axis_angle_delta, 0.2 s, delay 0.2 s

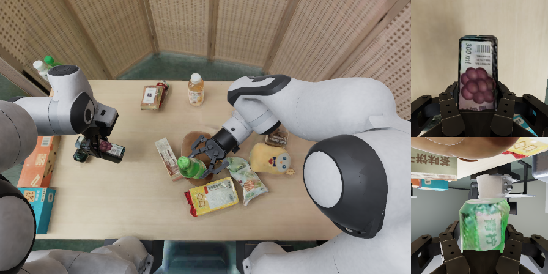R 294 17 180, -67 71 -20, -73 -69 -1, 58. L 366 363 130, -31 5 -95, -95 5 31, 51. Camera 122 -16 900, 36 1 -93, 3 -100 1

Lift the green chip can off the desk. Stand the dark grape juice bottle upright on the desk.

right position: 0.0 0.0 0.0; rotation: 0.58 0.16 -0.79 0.1; gripper: 1.8
left position: -7.7 3.4 3.4; rotation: 0.78 0.20 0.59 27.6; gripper: 1.2
